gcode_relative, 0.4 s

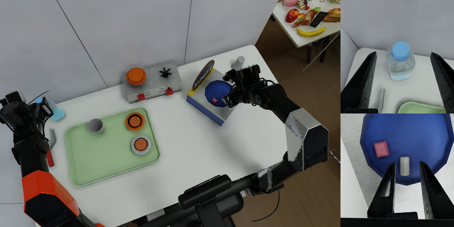R 363 -302 125, 48 12 -87, 23 -97 -1, 26. L 547 414 209, 86 13 -49, 15 -99 0, 65. Camera 91 58 903, 34 -13 -93, -35 -94 0

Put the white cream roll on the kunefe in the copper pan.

T1 G91 G1 X0.4 Y-0.1 Z-11.4 A0.0 B0.1 C0.1 S27.4
T2 G91 G1 X0.0 Y0.0 Z0.0 A0.0 B0.0 C0.0 S66.0
